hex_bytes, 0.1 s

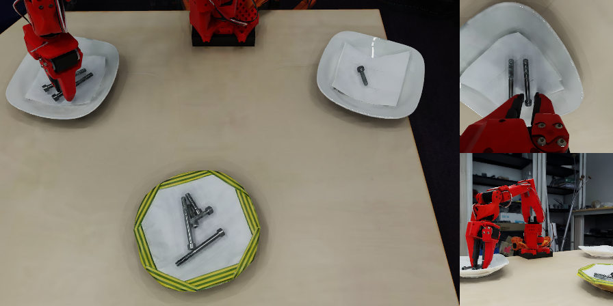R -232 431 327, -20 97 -11, 70 6 -71, 12. Camera 457, 0 88 47, 100 0 0

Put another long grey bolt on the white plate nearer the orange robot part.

7F281D76E7F1833800E62
